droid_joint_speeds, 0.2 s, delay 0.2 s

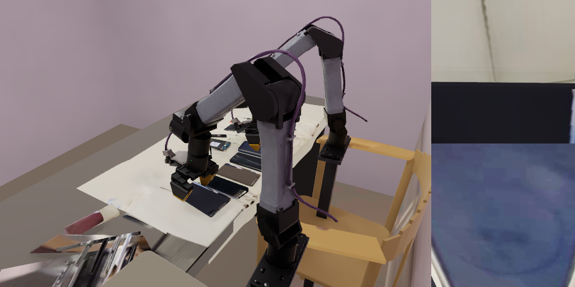R joints 24 103 61 -54 -17 23, 234 -153 25, -21 23 -95, -2 -97 -23, 88. L joints -21 97 57 -41 -3 -12, 298 207 32, 16 -1 -99, -14 -99 -1, 85. Camera -134 864 600, 42 -77 -47, -88 -48 0

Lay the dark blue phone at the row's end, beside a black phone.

[0.00, 0.00, 0.00, 0.00, 0.00, 0.00, 0.07, 0.00, 0.13, 0.02, 0.01, -0.01, -0.01, 0.32]
